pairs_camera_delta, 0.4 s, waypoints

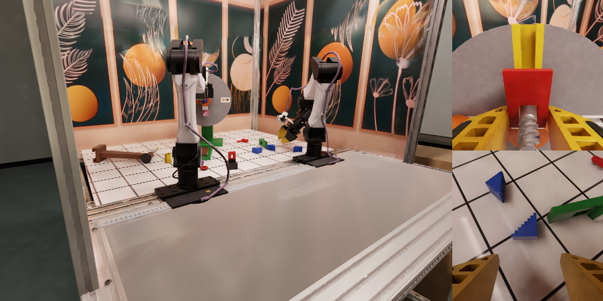R 278 -57 1243, -71 68 19, -3 -29 96, 61. L -106 -287 1179, 2 -27 96, 100 -1 -2, 34. Camera 328, 0 -96 -26

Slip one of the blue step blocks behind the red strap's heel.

R: position x=-13 y=+16 z=-1 rotation rx=-1.4 ry=-0.1 rz=+0.3 grip=+1 | L: position x=+0 y=+0 z=+0 grip=-11
